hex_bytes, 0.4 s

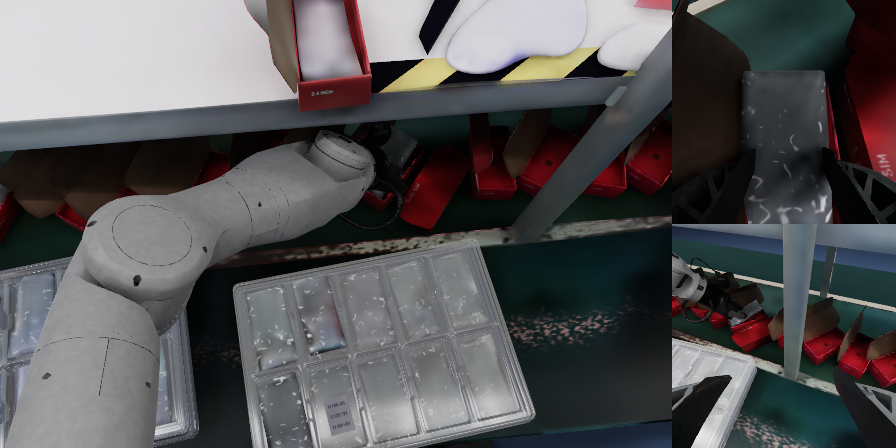R 418 524 180, -39 59 71, 89 3 46, 82. L 87 818 477, 37 77 52, 81 0 -58, 50. Camera 877, 0 92 40, 100 0 0

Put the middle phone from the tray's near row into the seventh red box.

8008008008008008000007F98907F87FE7FB7FF71C
